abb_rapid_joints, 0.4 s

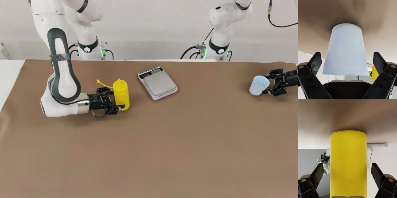R joints -5 26 7 -116 58 96 35, 463 -167 61, -39 85 -36, -91 -41 1, 88. L joints 18 13 16 -124 -30 93 -24, 371 542 55, -21 -72 -66, 97 -25 -3, 88. Camera 1063 -51 882, -59 1 -81, 1 100 1
T_ROB_R: MoveAbsJ [-5.4,25.8,6.7,-116.5,57.9,95.7,35.0], vmax, fine, tool0;
T_ROB_R: g_MoveTo 87.6;
T_ROB_L: MoveAbsJ [17.8,13.1,16.0,-123.8,-30.4,93.1,-23.9], vmax, fine, tool0;
T_ROB_L: g_MoveTo 87.6;

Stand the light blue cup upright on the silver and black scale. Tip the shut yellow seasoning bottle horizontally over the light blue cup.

T_ROB_R: MoveAbsJ [-4.8,24.9,7.2,-117.9,58.6,97.0,34.8], vmax, fine, tool0;
T_ROB_L: MoveAbsJ [17.1,10.3,15.4,-127.5,-30.5,95.4,-22.6], vmax, fine, tool0;
